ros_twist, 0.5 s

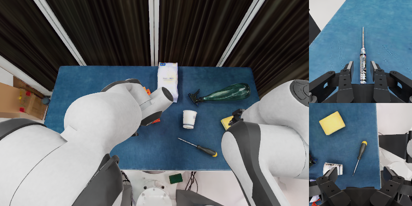R 322 -253 292, -3 -1 -100, -100 2 3, 85. L 368 182 61, -30 61 -74, 90 43 -2, 32. Camera 183 15 879, 38 3 -92, 8 -100 0

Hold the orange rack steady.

right_twist: {linear: {x: 0.001, y: 0.000, z: 0.003}, angular: {x: 0.00, y: 0.00, z: 0.00}}
right_gripper: {position: 0.085}
left_twist: {linear: {x: -0.007, y: 0.015, z: -0.037}, angular: {x: 0.00, y: 0.00, z: 0.00}}
left_gripper: {position: 0.032}
